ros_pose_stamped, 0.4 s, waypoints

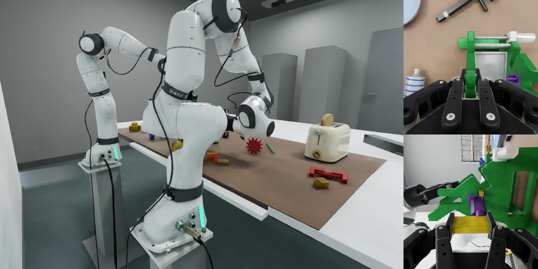R 406 -103 159, -1 100 -1, -2 -1 -100, 51. L 415 110 209, 26 2 -97, 3 -100 -1, 17. Camera -346 -914 327, 62 75 -22, 77 -64 0
right_pose: {position: {x: 0.4060, y: -0.1031, z: 0.1588}, orientation: {x: -0.710, y: 0.003, z: 0.009, w: 0.704}}
right_gripper: {position: 0.0509}
left_pose: {position: {x: 0.4148, y: 0.1100, z: 0.2091}, orientation: {x: -0.992, y: -0.014, z: -0.129, w: 0.007}}
left_gripper: {position: 0.0174}

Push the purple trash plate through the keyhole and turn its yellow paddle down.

right_pose: {position: {x: 0.4051, y: -0.0836, z: 0.1588}, orientation: {x: -0.712, y: 0.003, z: 0.011, w: 0.702}}
right_gripper: {position: 0.0109}
left_pose: {position: {x: 0.4053, y: 0.1051, z: 0.1825}, orientation: {x: -0.994, y: -0.014, z: -0.107, w: 0.005}}
left_gripper: {position: 0.0000}
